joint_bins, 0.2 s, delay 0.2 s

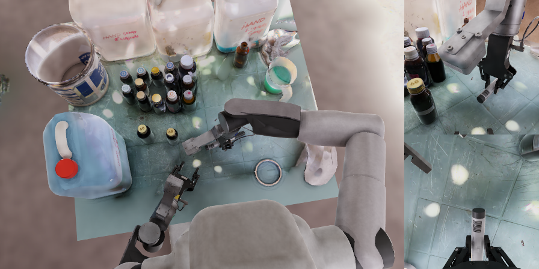R joints 65 30 -92 -99 2 54 63, 337 -35 40, -2 8 -100, 97 24 0, 19. L joints 51 26 14 -126 -1 8 -8, 260 85 63, 72 -50 -47, -57 -82 0, 45. Camera 121 63 1099, 23 -4 -97, -16 -99 0

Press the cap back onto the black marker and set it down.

129 124 120 133 136 129 119 0 128 128 128 128 128 128 128 162
